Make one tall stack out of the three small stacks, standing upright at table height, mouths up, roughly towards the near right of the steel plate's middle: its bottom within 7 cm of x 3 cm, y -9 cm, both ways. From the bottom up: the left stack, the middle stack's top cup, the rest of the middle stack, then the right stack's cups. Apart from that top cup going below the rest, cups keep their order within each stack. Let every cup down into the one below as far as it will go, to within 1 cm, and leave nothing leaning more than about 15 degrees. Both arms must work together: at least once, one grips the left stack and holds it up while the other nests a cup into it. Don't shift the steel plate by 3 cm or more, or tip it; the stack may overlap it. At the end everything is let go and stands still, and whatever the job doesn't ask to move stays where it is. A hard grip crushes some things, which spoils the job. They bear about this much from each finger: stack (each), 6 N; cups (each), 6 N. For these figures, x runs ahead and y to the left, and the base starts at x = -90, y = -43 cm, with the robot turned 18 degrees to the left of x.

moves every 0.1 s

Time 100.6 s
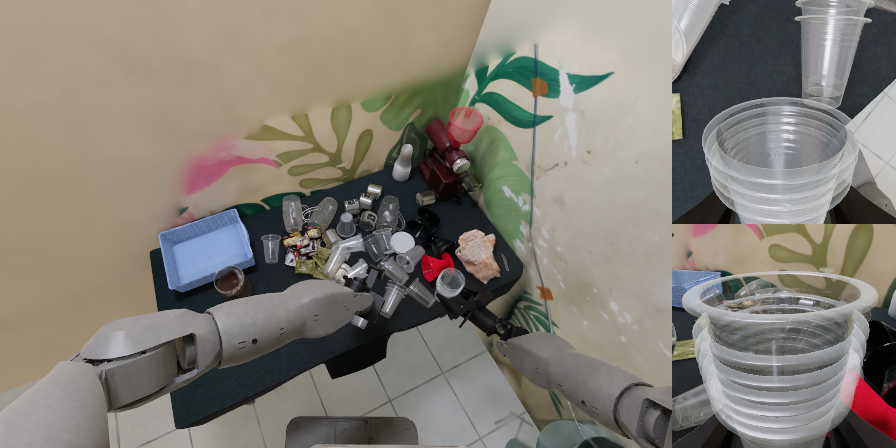C559 R578727333430509571571503570053e626632234 L525732321523596518587489452053e428630264 E500558

L517481504513502493500
L520478504515502491500
L522477501515502490500
L523477501515502490500
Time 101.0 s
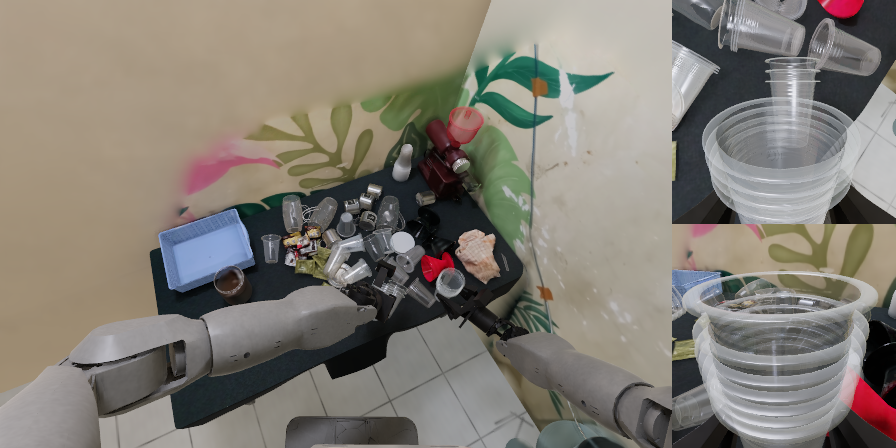C559 R578727333430509571571503570053e626632234 L532724324534588535585488448053e425629263 E500558

L523476502516502491500
L524476503516502491500
L525475503516502490500
L524476503516502490500
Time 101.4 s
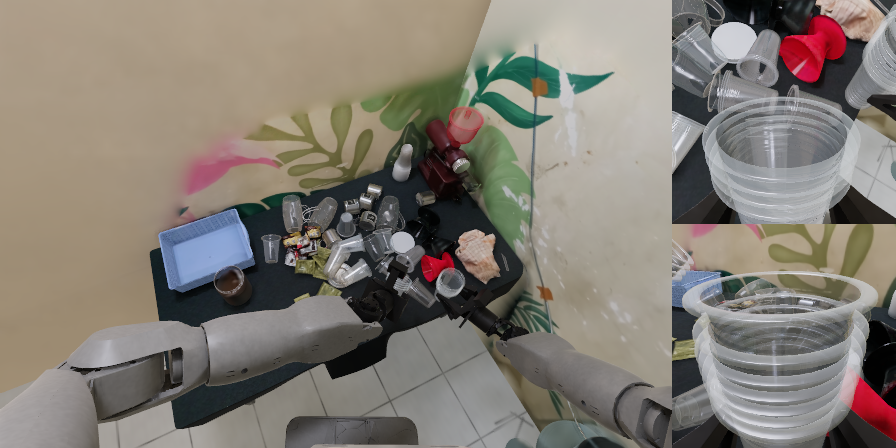C559 R578727333430509571571503570053e626632234 L542714327546572552582490443053e425630261 E500558

L525476502516502490500
L526476502515503491500
L528475501515503490500
L529473503516503490500
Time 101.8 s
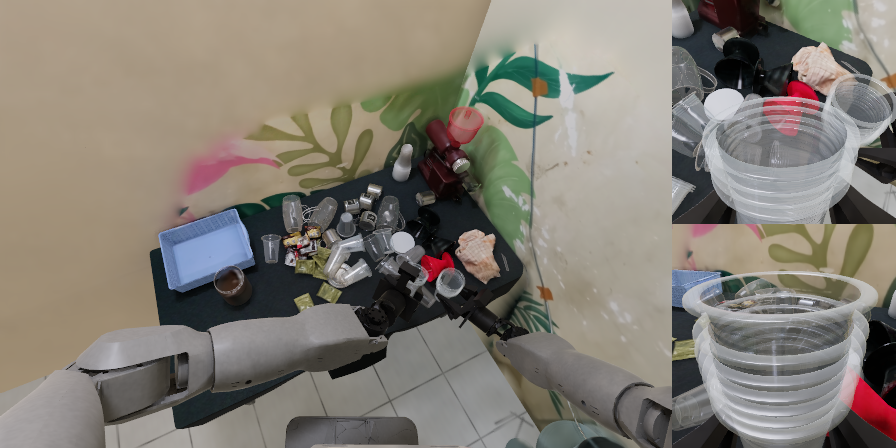C559 R578727333430509571571503570053e626632234 L551704329556551565579492439053e426631260 E500558

L528474503516502490500
L528479503515502491500
L529480503515502491500e523510494
L534487504513502492500e530512494
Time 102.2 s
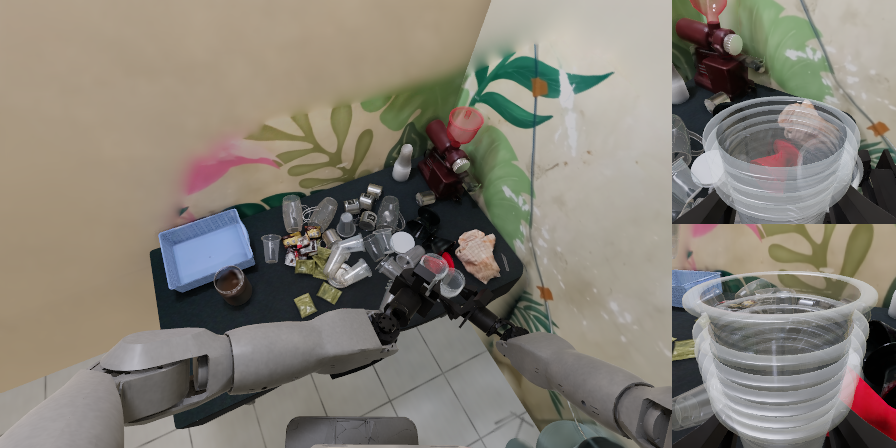C559 R578727333430509571571503570053e626632234 L563693331564525573575497434053e434634260 E500558

L534494502510501492500
L528498501507501495500
L524498500505501497500
L520499501505501497500
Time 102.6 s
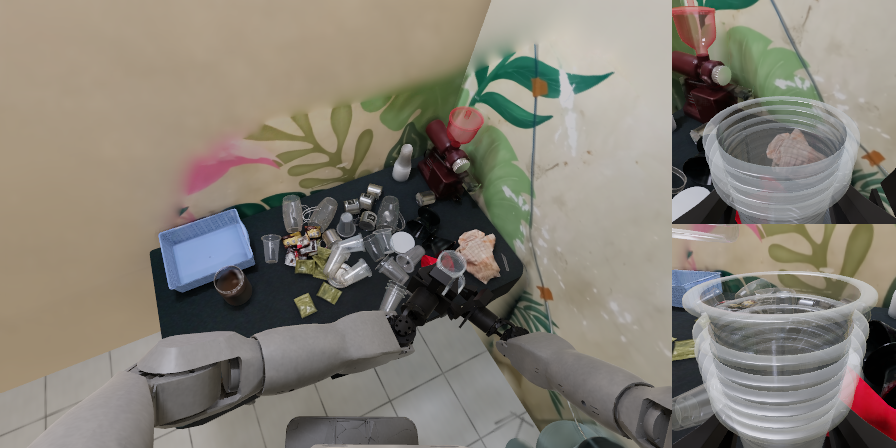C559 R578727333430509571571503570053e626632234 L573691333566513574575498434053e444637259 E500558

L517500502504501497500
L514502500503501498500
L513500499503501499500
L510499498
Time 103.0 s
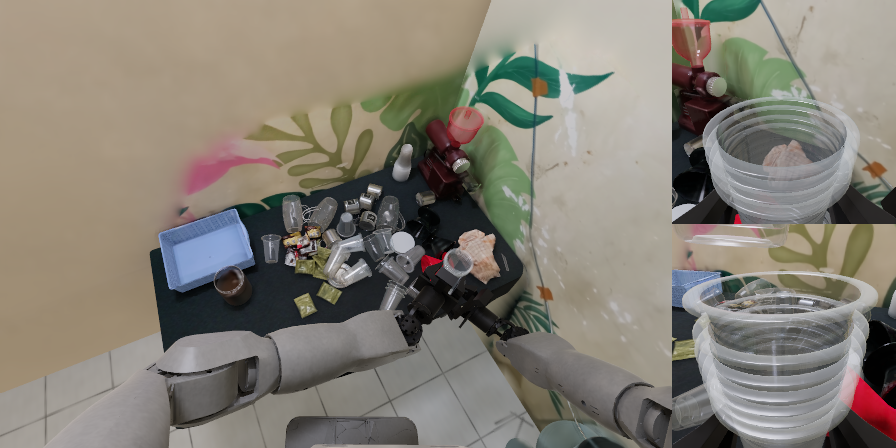C559 R578727333430509571571503570053e626632234 L577692334567508574574499433053e450638260 E500558

L508500499502501499500e510503494
L508500500e510503494
L508502499501500498500
L509500498502500498500
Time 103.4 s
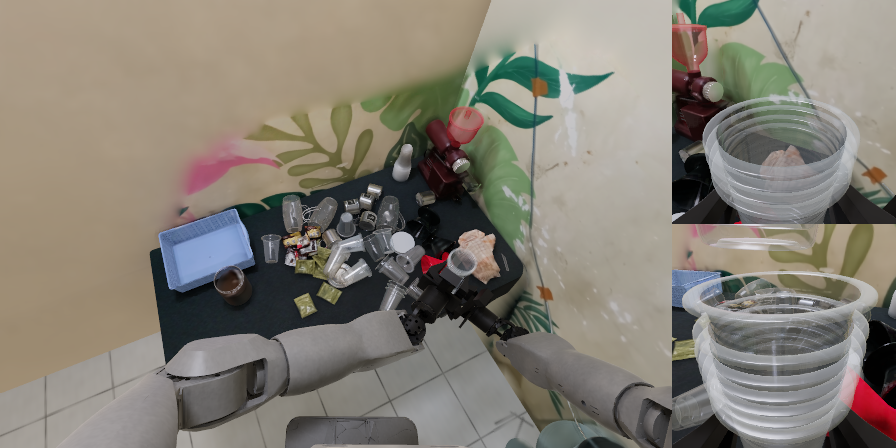C559 R578727333430509571571503570053e626632234 L580692335567505574574499433053e453639258 E500558

L507500498
L504500498
L501500498
hold
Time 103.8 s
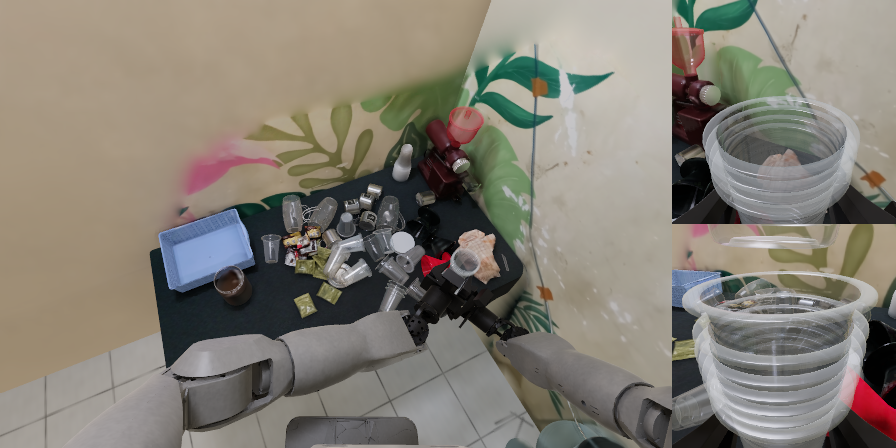C559 R578727333430509571571503570053e626632234 L581692335568504574574499432053e455639258 E500558

hold
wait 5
L501500499
hold
L502504499499501501500
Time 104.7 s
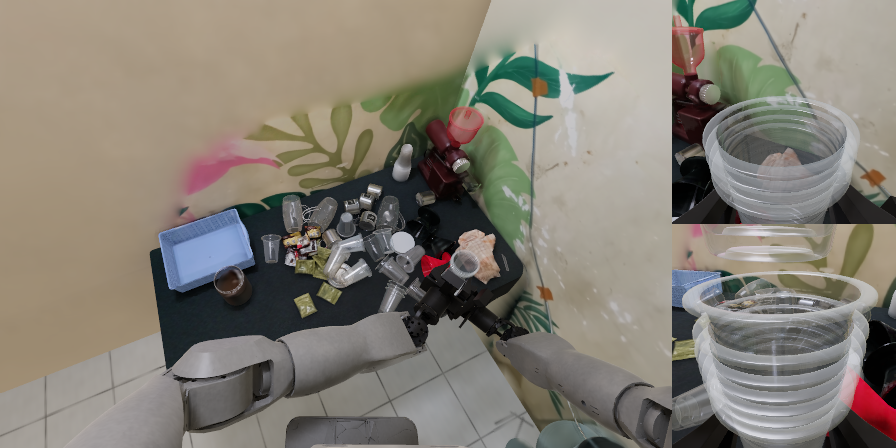C559 R578727333430509571571503570053e626632234 L581692334568504574574499432053e455639258 E500558

L503506499
L502512499
L502515499
L502512498
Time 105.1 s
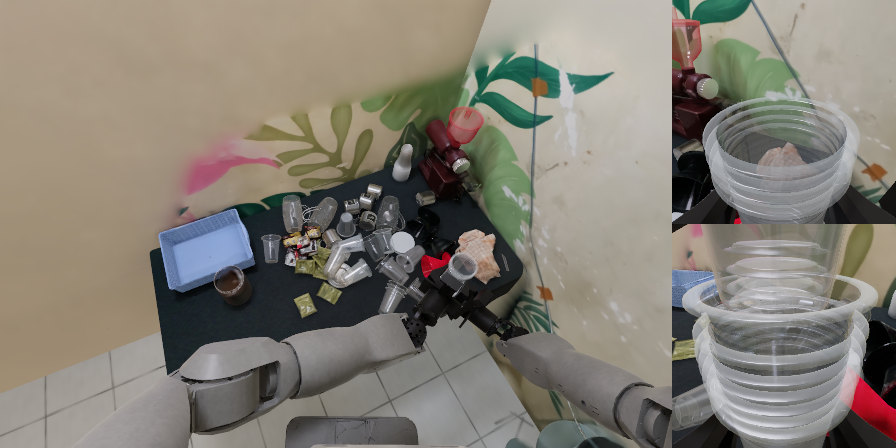C559 R578727333430509571571503570053e626632234 L582697334568505573573500432053e458640257 E500558

L502510498
L501508500
L502507500
L501507500
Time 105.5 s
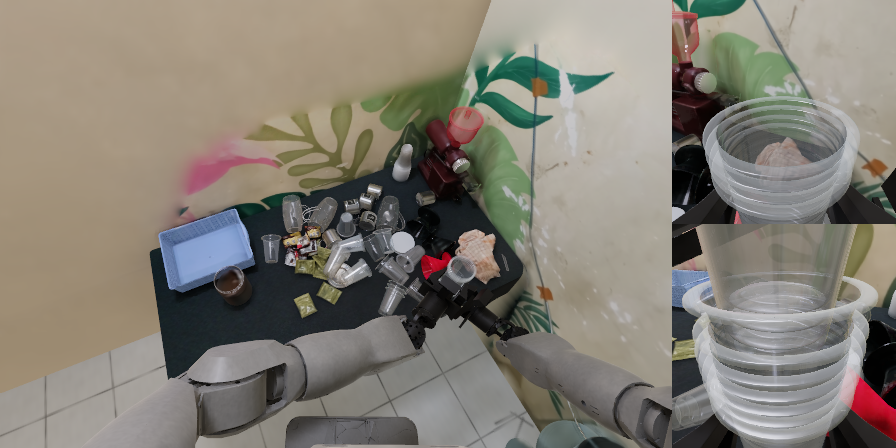C559 R578727333430509571571503570053e626632234 L582701334568504573573500432053e461640256 E500558

L501506499
L500506499499500501526
L501506499499500501526
L501504500500500500515
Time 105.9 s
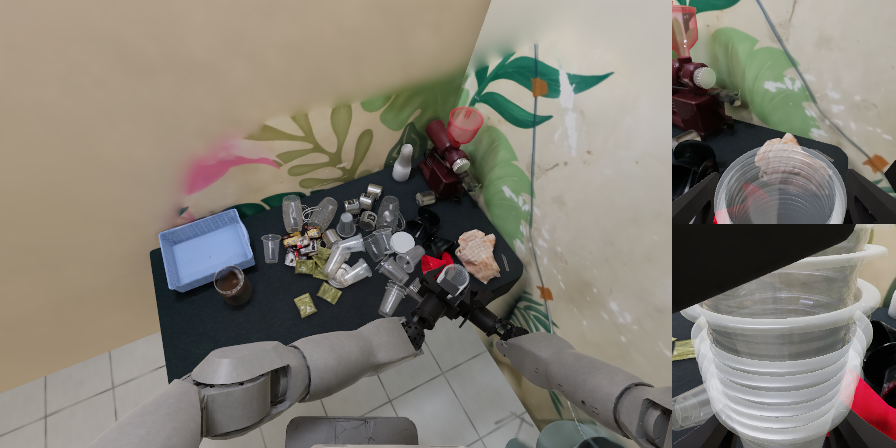C559 R578727333430509571571503570053e626632234 L582703334568505573573501432077e462641256 E500558

hold
hold
hold
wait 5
L496499496
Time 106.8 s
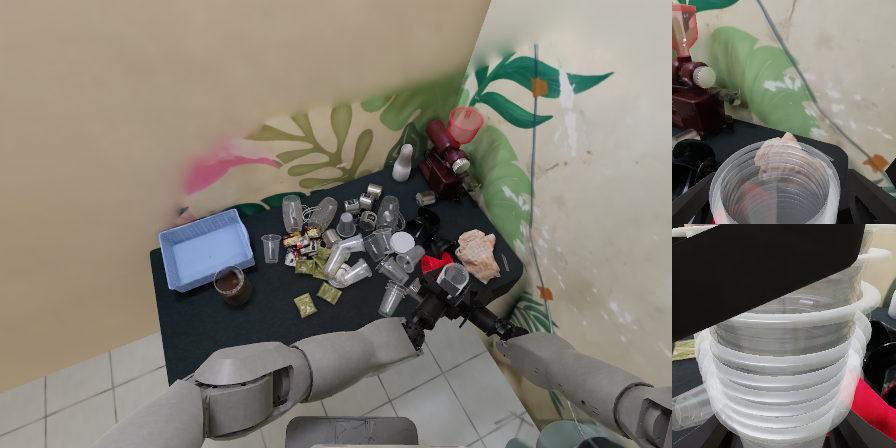C559 R578727333430509571571503570053e626632234 L582704334568505573573500432077e462641255 E500558

L492499491
L483499482
L474501476
L469506478496500504495
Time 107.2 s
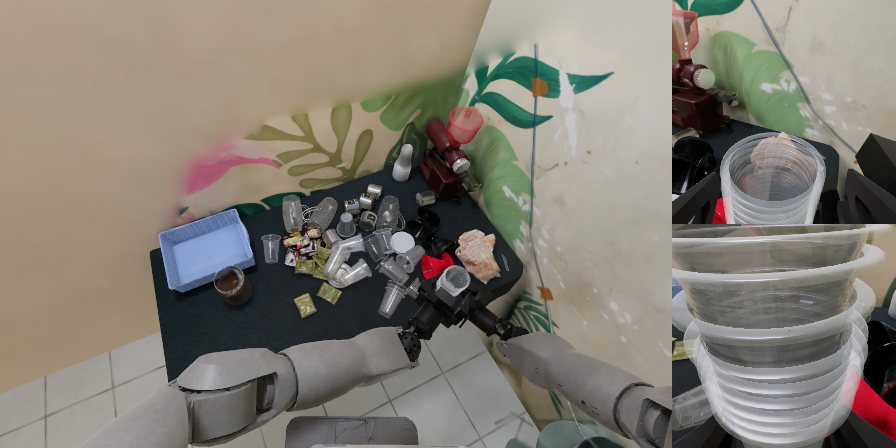C559 R578727333430509571571503570053e626632234 L578703326569505573573499431077e455641253 E500558

L470510483493499506495
L474510494489498507500
L478513502486498509500
L481513507485498510500
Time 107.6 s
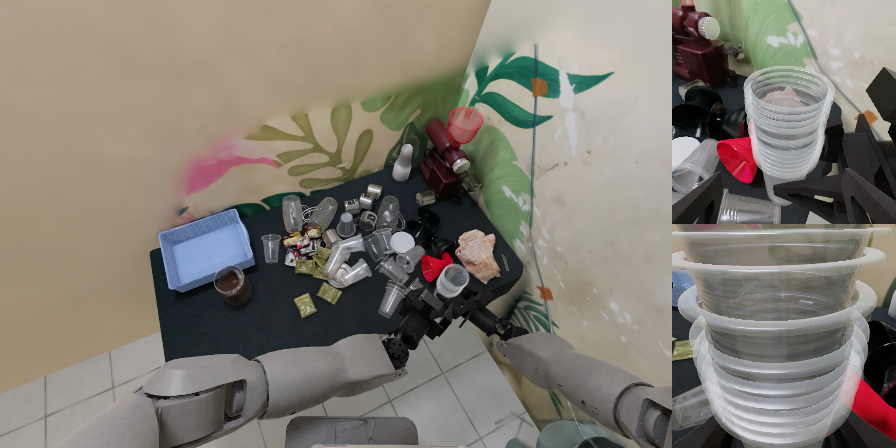C559 R578727333430509571571503570053e626632234 L569710322565526571574496433073e445641252 E500558

L482511509486498510500e486495503
L483510509486499509500e488495504
L481513508485498510500
L480515507485498511500
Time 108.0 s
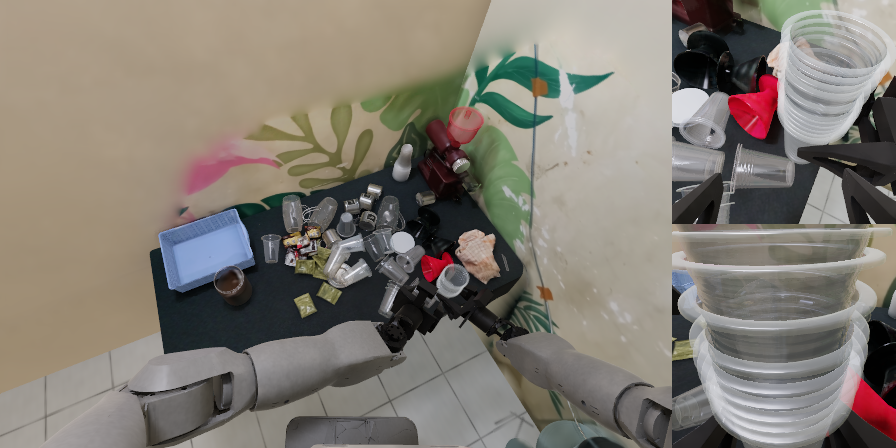C559 R578727333430509571571503570053e626632234 L563716324558550564576492436073e441639254 E500558

L482513508485499510500
L483510510485498510500
L482510511486498510500
L483511510486498510500
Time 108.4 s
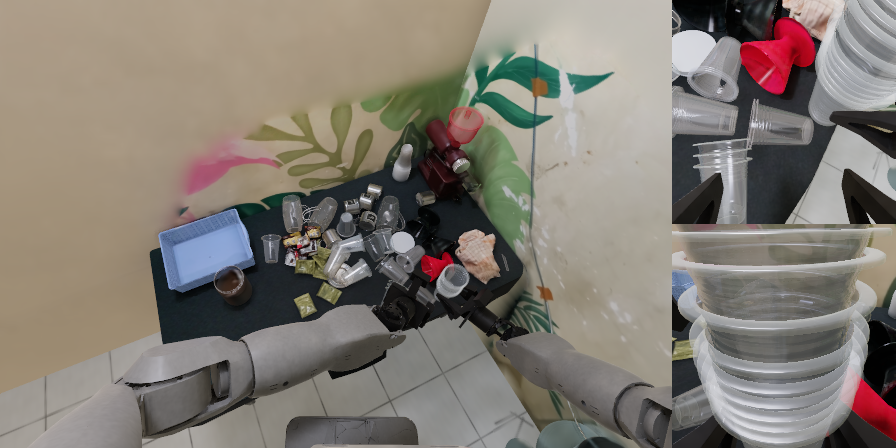C559 R578727333430509571571503570053e626632234 L556722326549571551579490439073e441638257 E500558

L483513509485498510500
L482513510485498510500
L484511510485499510500
L487509509486499510500
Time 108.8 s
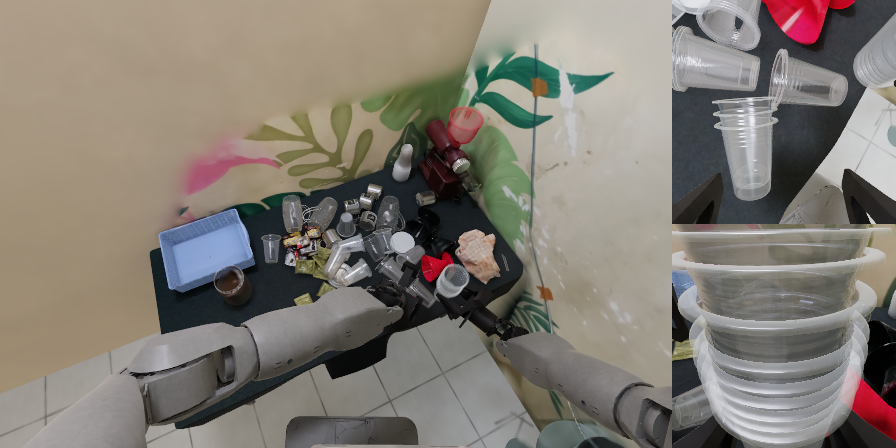C559 R578727333430509571571503570053e626632234 L549729327537586536581488443073e442636260 E500558

L489508509488498509500
L492506508492499506500
L494504506493499505500
L493504505494499504500
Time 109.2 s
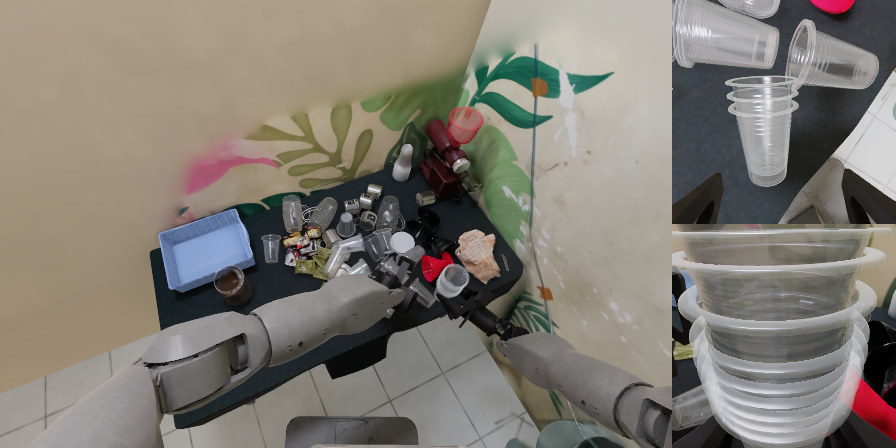C559 R578727333430509571571503570053e626632234 L545733329527594522584489446073e448635264 E500558

L494503505494499504500e506492514
L494502505495499504500e506490515
L495499509497500504500
L495499509497500503500
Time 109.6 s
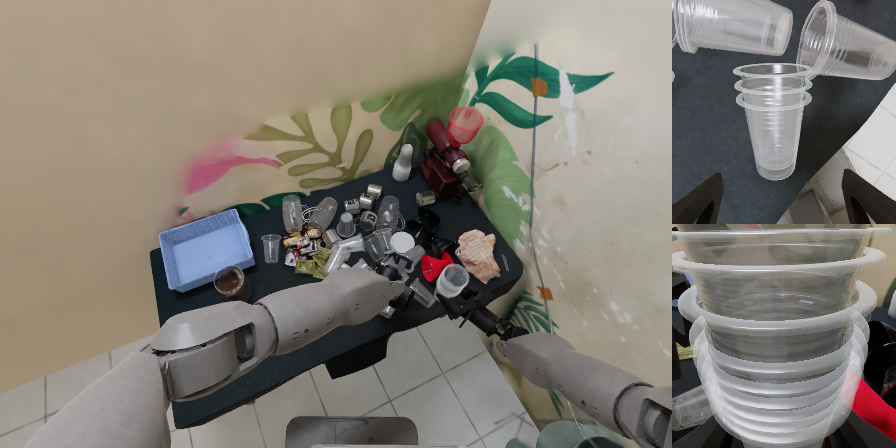C559 R578727333430509571571503570053e626632234 L543735330522596516585489448073e450633268 E500558

L495501505495500503500
L497501504497499502500
L499498504e501493509
L500497503e499493508
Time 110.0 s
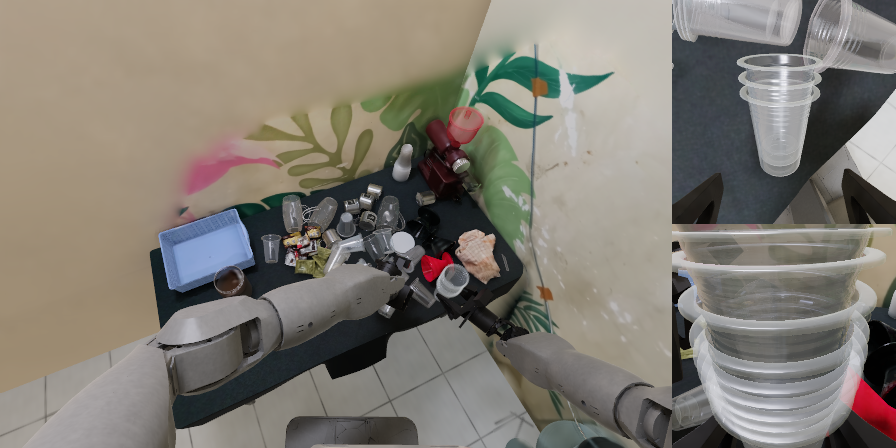C559 R578727333430509571571503570053e626632234 L542737329520597511585488449073e452632270 E500558

L498496506
L499495507
L498496505
L498498502
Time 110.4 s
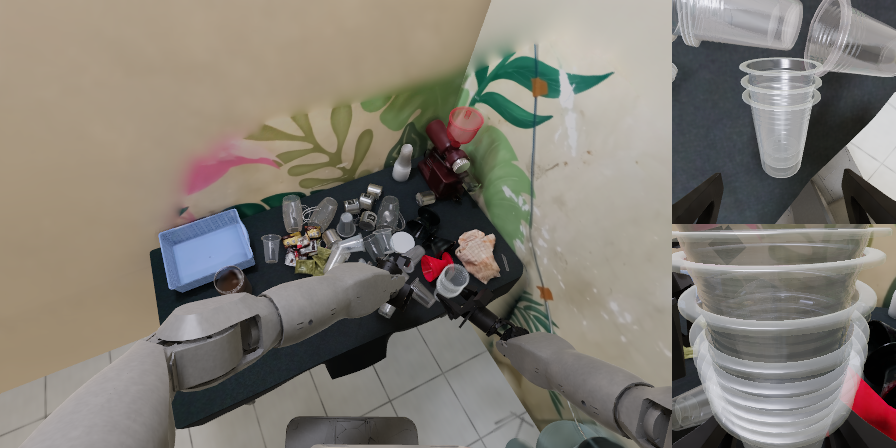C559 R578727333430509571571503570053e626632234 L542736330520597512585489449073e452631271 E500558

hold
hold
hold
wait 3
L501504501
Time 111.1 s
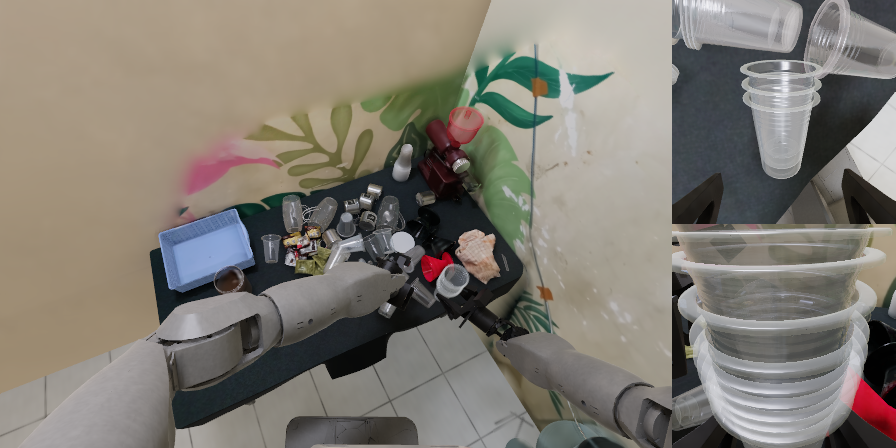C559 R578727333430509571571503570053e626632234 L542736331520597512585489449073e452631271 E500558

L502508501
L502517502
L506521502
L508524502501501500500e526497504
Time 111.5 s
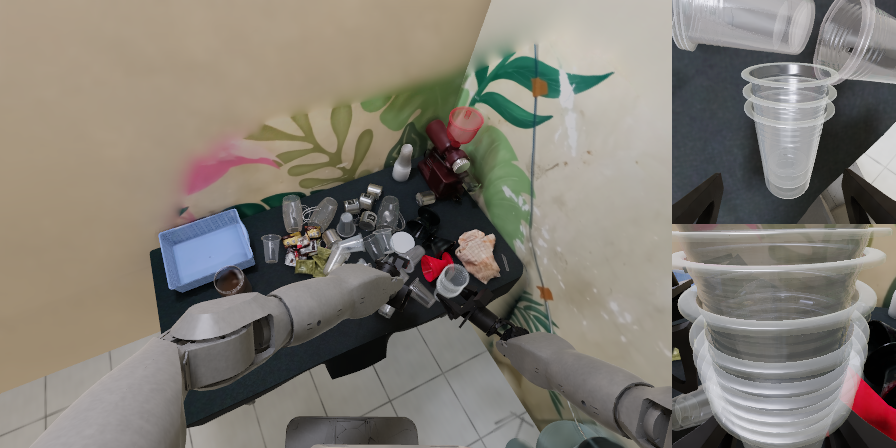C559 R578727333430509571571503570053e626632234 L542743332520597512585489449073e457632271 E500558

L508521502e526498503
L506513504
L506509504
L504511501
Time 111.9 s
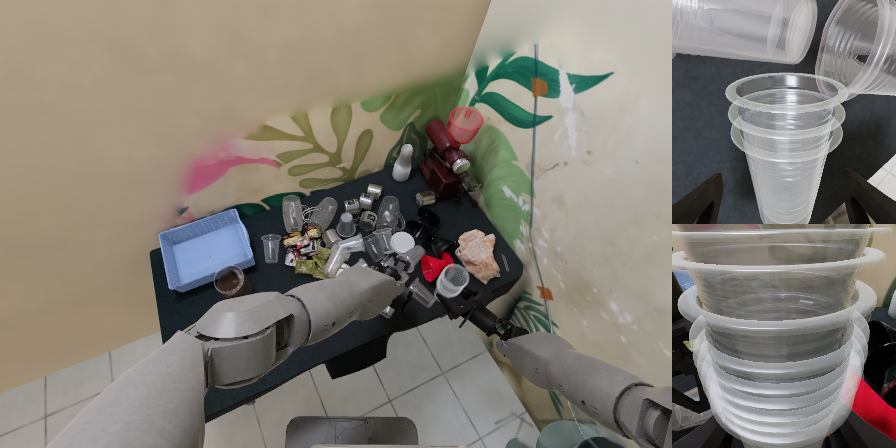C559 R578727333430509571571503570053e626632234 L544749333520597513585489449073e465631272 E500558

L503511501
L503508499
L503506499
L503506499
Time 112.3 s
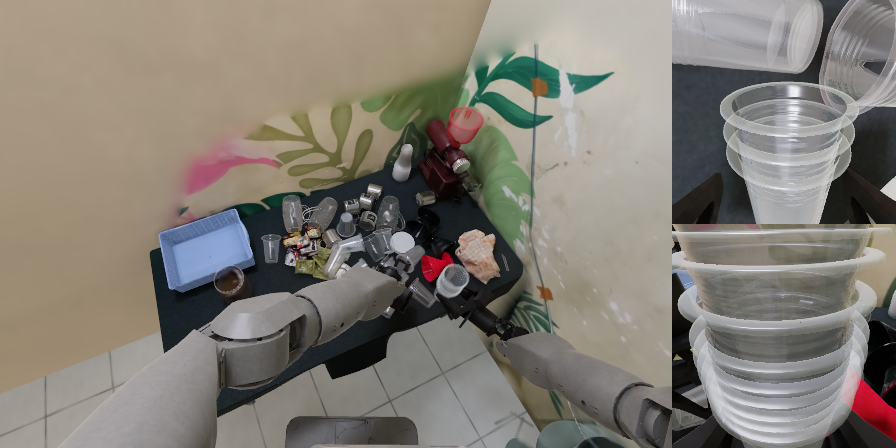C559 R578727333430509571571503570053e626632234 L545752334520597513585490449073e470631271 E500558

L502507499
L502506499
L503505498
L502505497
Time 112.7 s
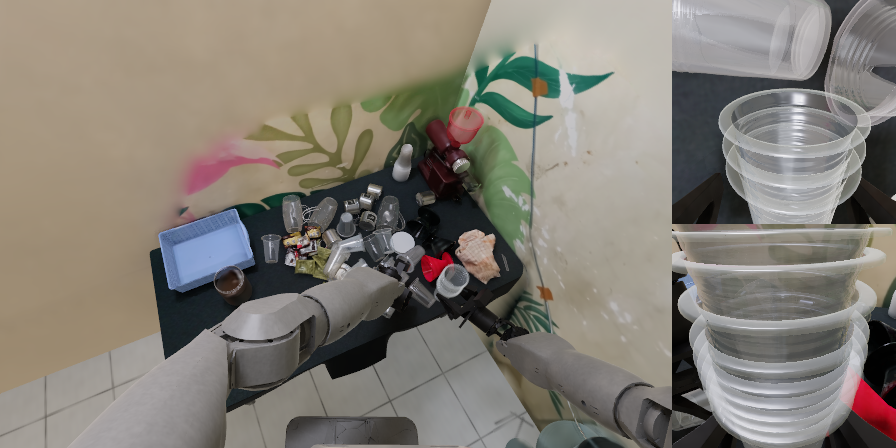C559 R578727333430509571571503570053e626632234 L545754335520597513585490449073e473631271 E500558

L502503497e508502493
L501502497e505503494
L501503494
L500503494
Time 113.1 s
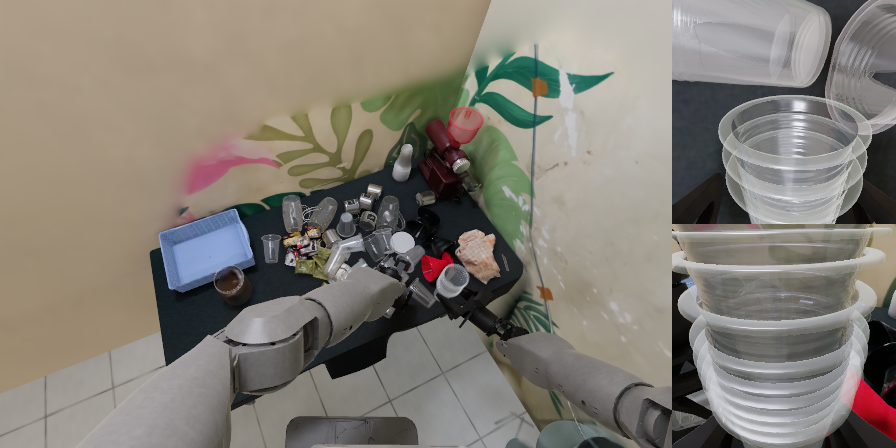C559 R578727333430509571571503570053e626632234 L545755335520597515585490448073e475632270 E500558

L500502495
L500501496
L500500497
L500500498
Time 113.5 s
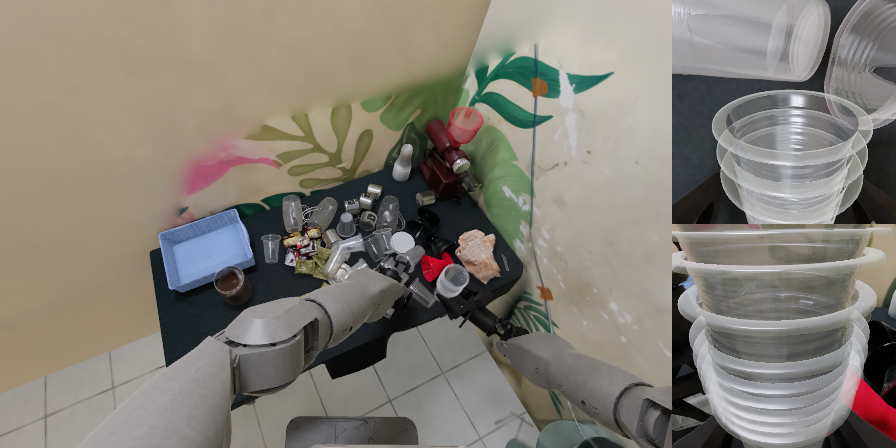C559 R578727333430509571571503570053e626632234 L545755335520597514585490448073e475632269 E500558

hold
hold
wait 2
L501499499
hold
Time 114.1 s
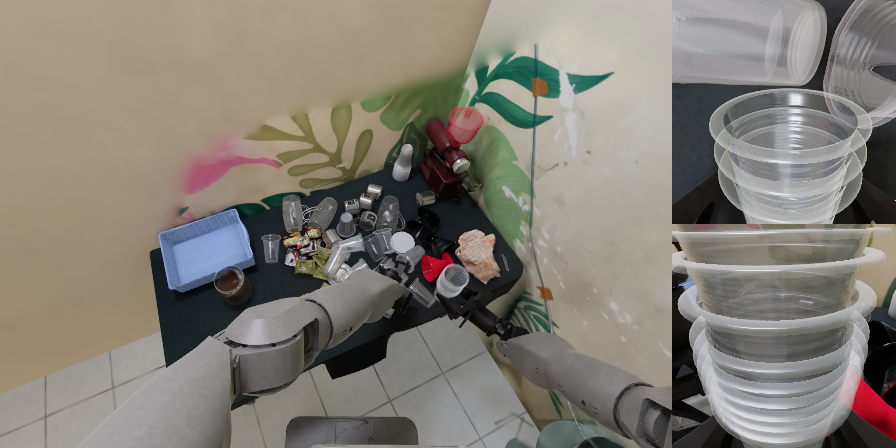C559 R578727333430509571571503570053e626632234 L545755334520597514585490448073e475632269 E500558

L502498499
L503498499
L502499500500500500479
L502499500500500500479
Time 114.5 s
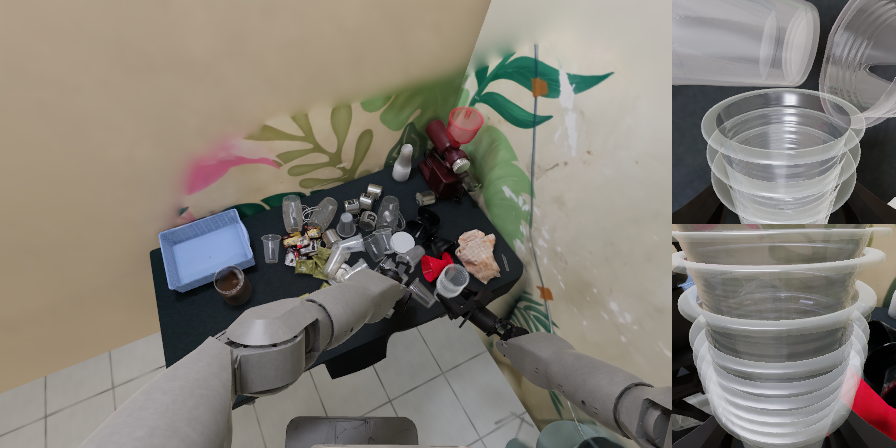C559 R578727333430509571571503570053e626632234 L546755334520597514585490448058e475632269 E500558

L501499500500500500490
hold
L499498500
L499498499
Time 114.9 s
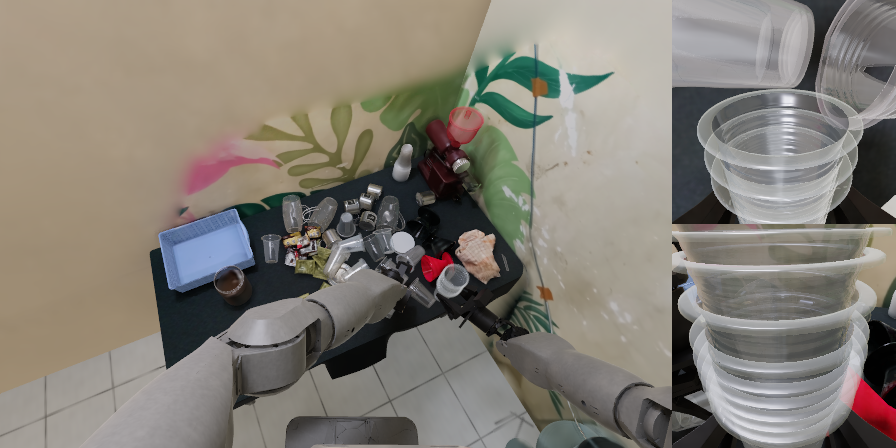C559 R578727333430509571571503570053e626632234 L547755334520597514585490448053e475632269 E500558

L497494496
L497489493
L491480491
L487472491
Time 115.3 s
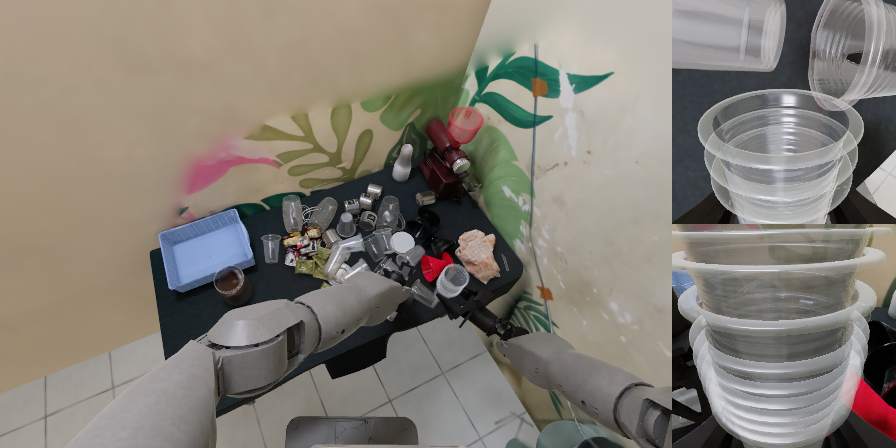C559 R578727333430509571571503570053e626632234 L547749330520597513585490448053e467633269 E500558

L487464492
L487461494
L491468496
L493476497
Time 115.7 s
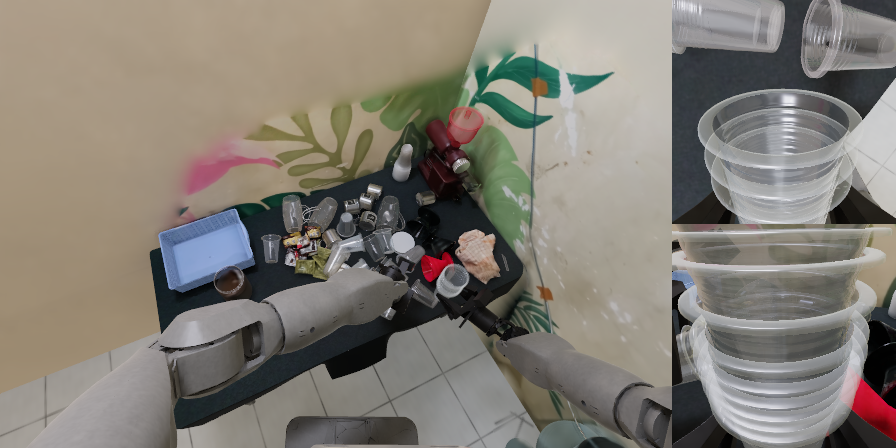C559 R578727333430509571571503570053e626632234 L543736328520597513585490448053e452633269 E500558

L493489499e487492507
L498495498e494493508
L499496503
L500494508
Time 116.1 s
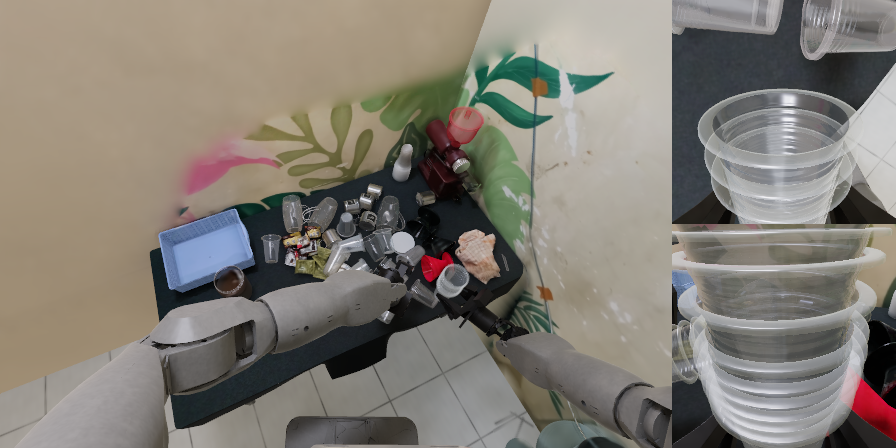C559 R578727333430509571571503570053e626632234 L542736325520597511585489448053e449632270 E500558

L501495507
L501496504
L500497503
L499498502
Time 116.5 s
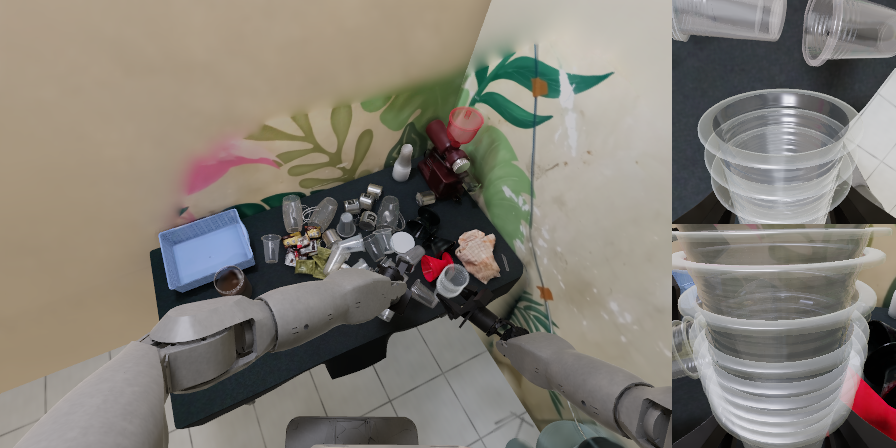C559 R578727333430509571571503570053e626632234 L542735326520597512585489448053e449631270 E500558

L500498502
hold
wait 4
L502495500502500499500
L504491500505500498500
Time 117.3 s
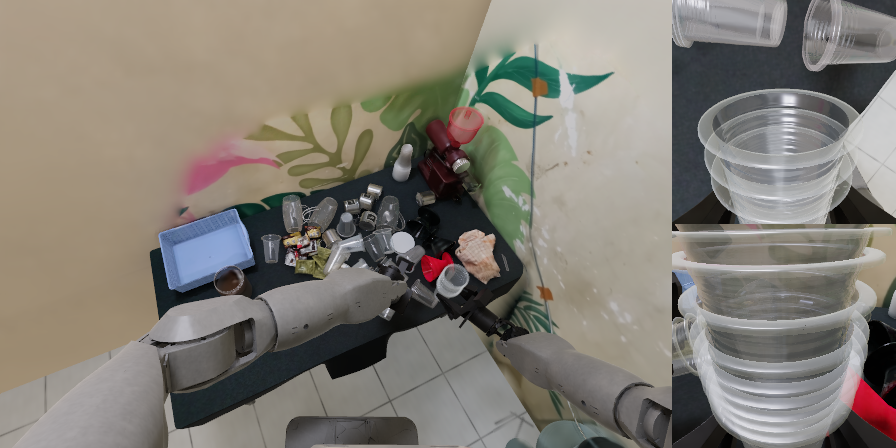C559 R578727333430509571571503570053e626632234 L543735327520597513585489448053e449631270 E500558

L508482500509501494500
L508477500512502492500
L508475499514502491500e474495497
L508474498515502491500
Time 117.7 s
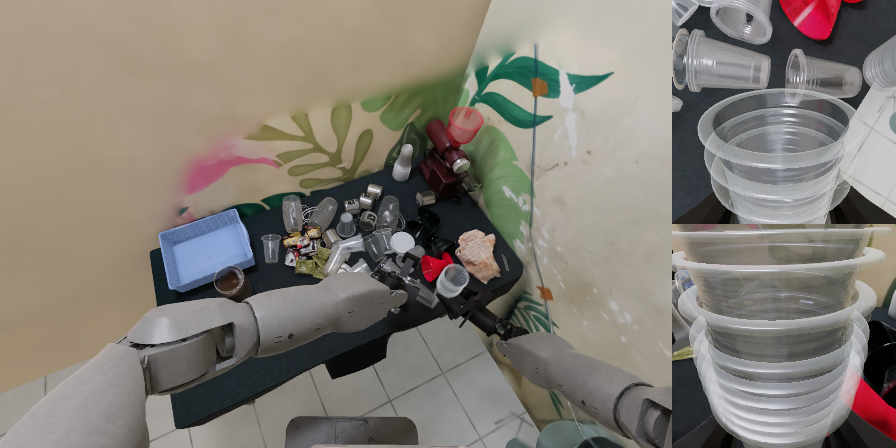C559 R578727333430509571571503570053e626632234 L548724329532589531582490444053e441630269 E500558

L510472498516502491500
L511470500516502490500
L510471499515502490500
L510472498515502491500
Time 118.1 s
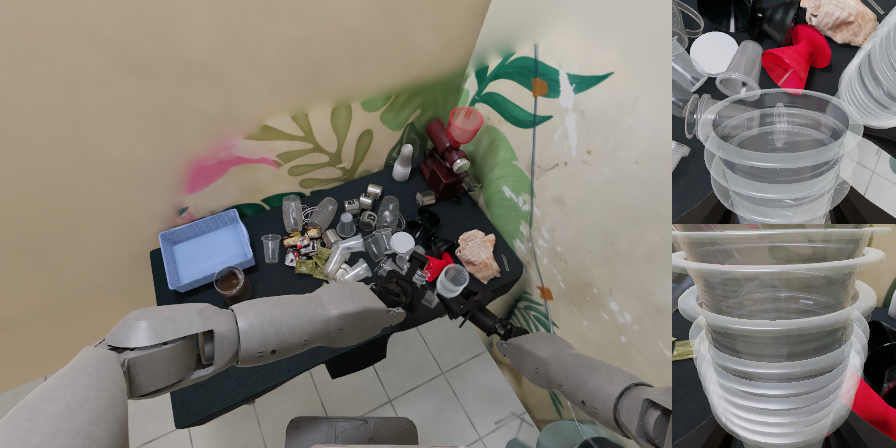C559 R578727333430509571571503570053e626632234 L553711331545574550579492440053e435630268 E500558

L510473497515502491500
L512473497515502490500
L512472498515501490500e494505488
L511473498515501491500e496506487
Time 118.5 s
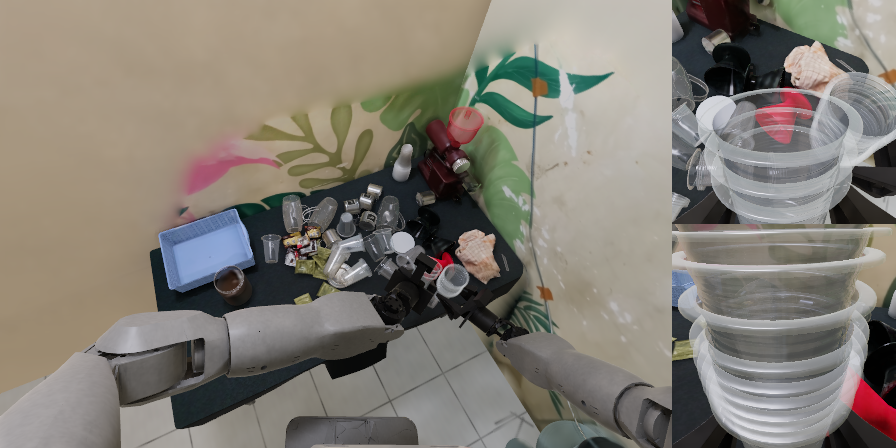C559 R578727333430509571571503570053e626632234 L558699332556553564577496436053e432630266 E500558

L512474495515502490500
L512474496515502490500
L513475498515502491500
L516476499515501491500
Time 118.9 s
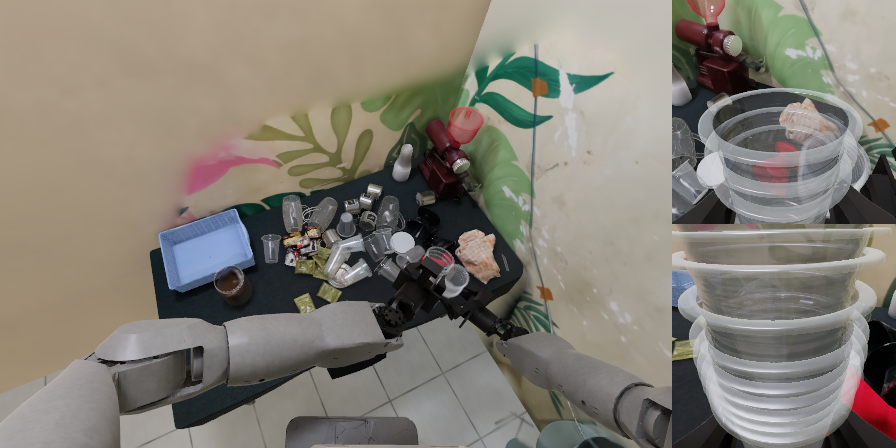C559 R578727333430509571571503570053e626632234 L563687332563529572575500434053e432632263 E500558

L526485500513502492500e521510493
L532493500510502493500e530512492
L527498495505501495500
L522499496504501496500
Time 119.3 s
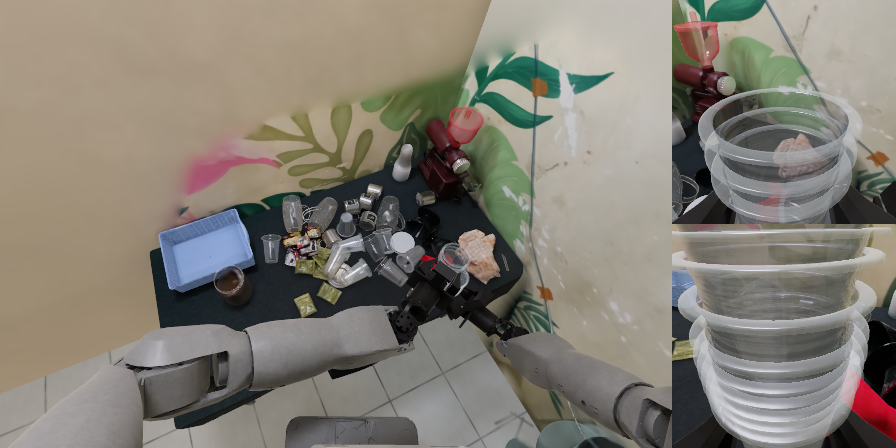C559 R578727333430509571571503570053e626632234 L573684333566513574574502433053e440635262 E500558

L520500498504501497500
L517503500504500498500
L514502499503500498500
L514501497
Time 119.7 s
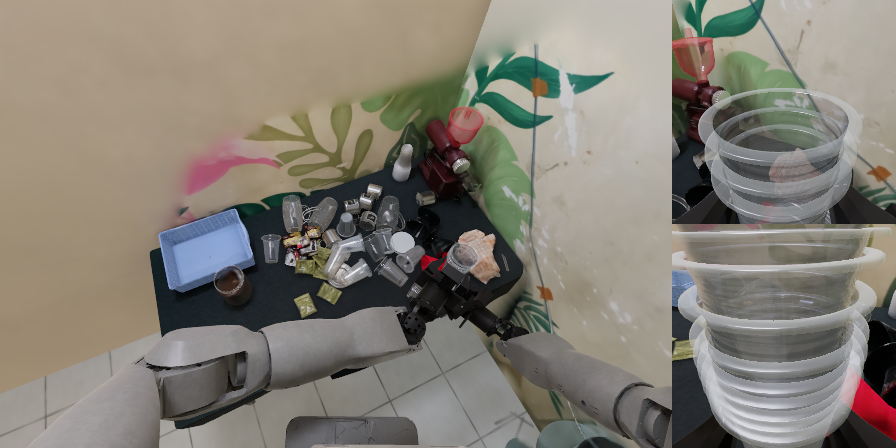C559 R578727333430509571571503570053e626632234 L577684334567507574574504433053e446636262 E500558

L511501496501501499500e511505493
L509500497e510505492
L507503497501500499500
L508503497501500499500
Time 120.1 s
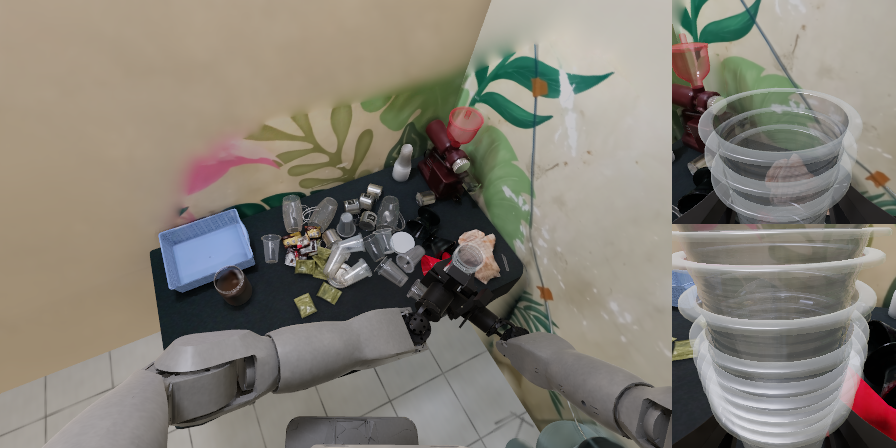C559 R578727333430509571571503570053e626632234 L580684334567505574574505433053e450638260 E500558

L510501498502500498500
L507500497
L504500497
L501501497
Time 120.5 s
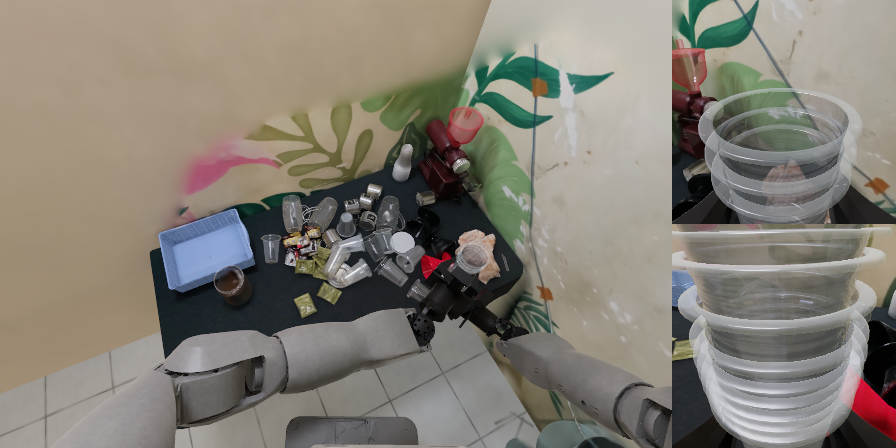C559 R578727333430509571571503570053e626632234 L583684334567502574574504433053e453638260 E500558

L500501498
L500501498
L500501498
L500501498
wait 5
L500500500
L500504500
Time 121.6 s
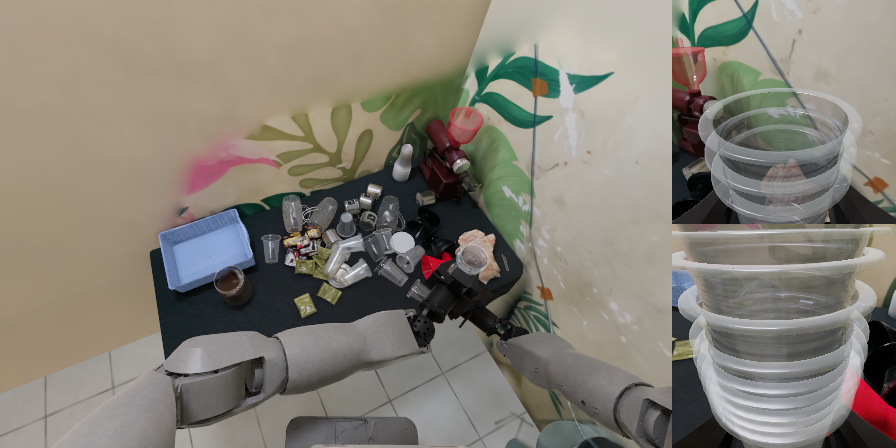C559 R578727333430509571571503570053e626632234 L582685334567502574574504433053e453638259 E500558

L500507500499501500500
L500513499
L501515499
L501512499
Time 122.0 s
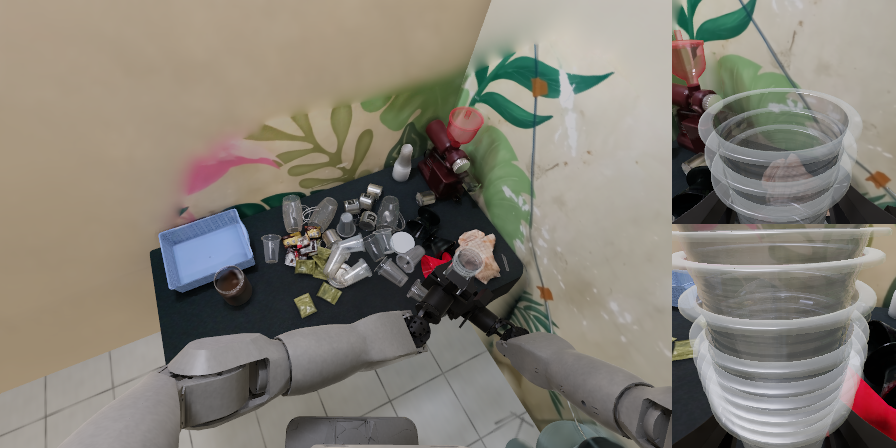C559 R578727333430509571571503570053e626632234 L582690334568503574574505432053e454639259 E500558

L502509499
L502507500
L503506500
L502507499
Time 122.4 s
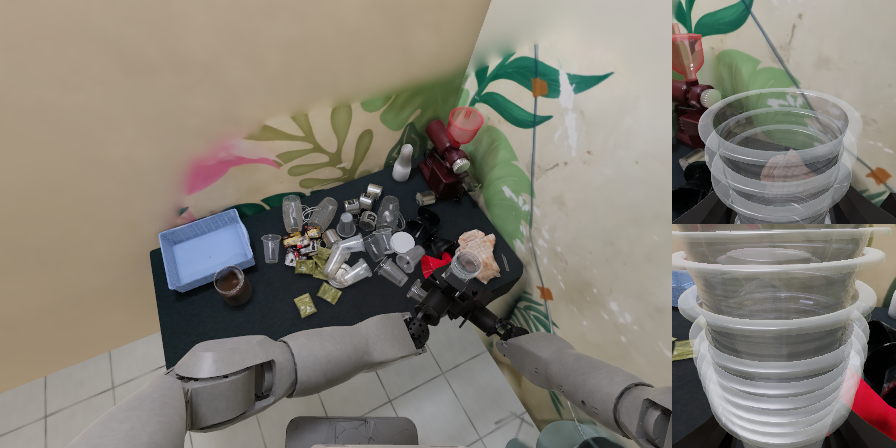C559 R578727333430509571571503570053e626632234 L582693334568503574573504432053e456639258 E500558

L501506499
L501506499500500500526
L501505500500500500526
L502503500500501500515
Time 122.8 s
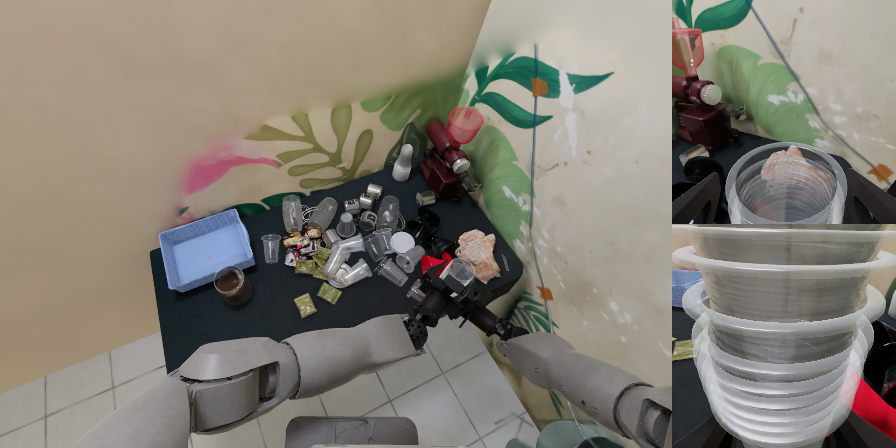C559 R578727333430509571571503570053e626632234 L582696334568503574573504432077e458640257 E500558

L503500499
L502499500
hold
hold
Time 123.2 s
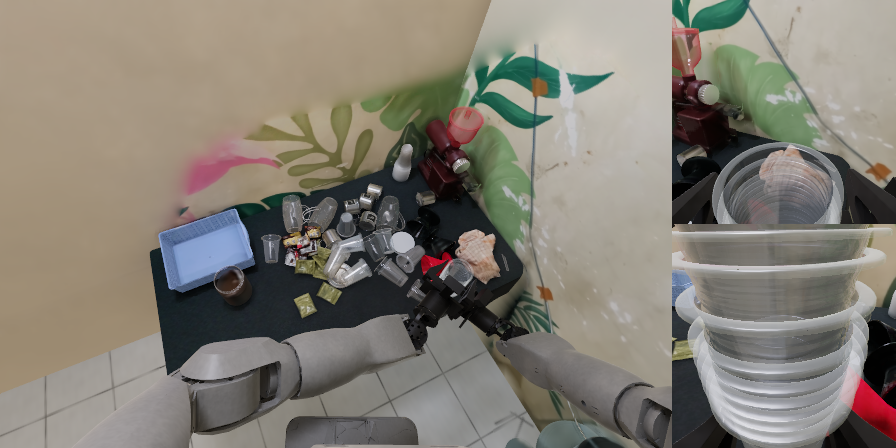C559 R578727333430509571571503570053e626632234 L582696334568503573573504432077e458640257 E500558

hold
hold
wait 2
L496499496
L492499491
